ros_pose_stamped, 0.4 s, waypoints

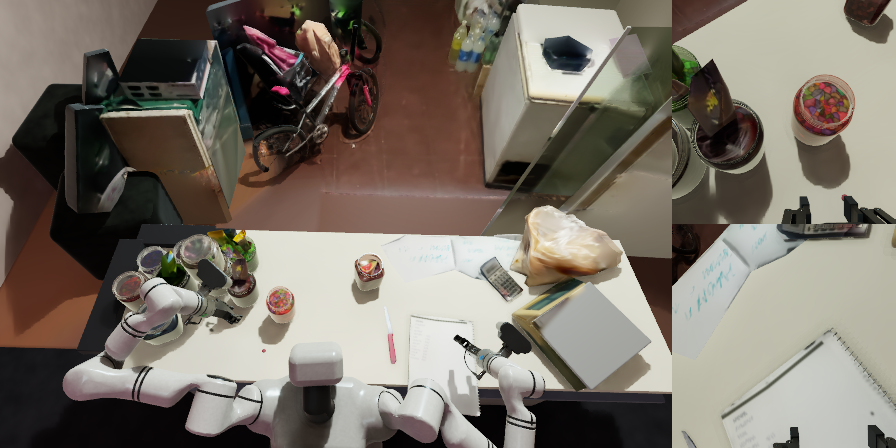R 216 -430 105, 50 9 -86, -55 -74 -39, 62. L 265 267 207, 25 -24 -94, -65 -76 2, 35. Camera -149 -31 1302, 56 0 -83, 2 -100 1
right_pose: {position: {x: 0.2161, y: -0.4303, z: 0.1050}, orientation: {x: -0.905, y: 0.335, z: -0.227, w: 0.132}}
right_gripper: {position: 0.0616}
left_pose: {position: {x: 0.2654, y: 0.2670, z: 0.2074}, orientation: {x: 0.924, y: -0.338, z: 0.163, w: 0.073}}
left_gripper: {position: 0.0352}

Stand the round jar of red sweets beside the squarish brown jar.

right_pose: {position: {x: 0.1053, y: -0.3927, z: 0.0950}, orientation: {x: -0.757, y: 0.510, z: -0.324, w: 0.248}}
right_gripper: {position: 0.0620}
left_pose: {position: {x: 0.3077, y: 0.1578, z: 0.1774}, orientation: {x: 0.917, y: -0.354, z: 0.171, w: 0.068}}
left_gripper: {position: 0.0299}
